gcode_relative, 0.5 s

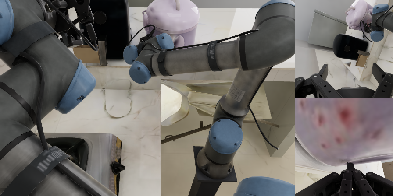R 168 -746 75, -61 -65 -45, -57 -3 82, 0. L 470 -344 490, -7 -91 -42, -30 42 -86, 88. Camera 279 197 761, 1 -69 -73, -100 -2 0

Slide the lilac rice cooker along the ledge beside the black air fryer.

T1 G91 G1 X1.9 Y-9.3 Z0.7 A0.0 B0.0 C0.0 S0.4
T2 G91 G1 X0.0 Y0.0 Z0.0 A0.0 B0.0 C0.0 S87.4
